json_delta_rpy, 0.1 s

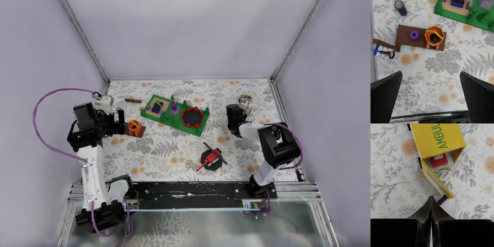R 397 -281 60, 74 -43 -51, -50 -87 1, 0. L 244 340 263, 76 -6 -64, -8 -100 0, 88. Camera -170 14 965, 51 2 -86, 0 -100 -2

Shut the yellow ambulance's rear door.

{"right": {"position": {"x": -0.4, "y": -2.9, "z": -0.1}, "rotation": {"roll": 0.1, "pitch": 0.0, "yaw": 0.1}}, "left": {"grip": 1.00}}
